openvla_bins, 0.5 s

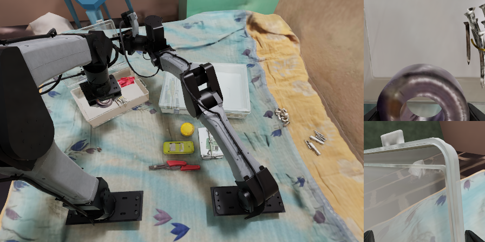R -266 -314 649, -99 -15 3, 12 -66 74, 61. L -272 -70 594, -28 38 88, 81 -40 43, 55. Camera 603, 1 -49 -87

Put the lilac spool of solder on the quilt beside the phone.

128 128 128 128 128 128 158 167 150 117 129 129 138 36
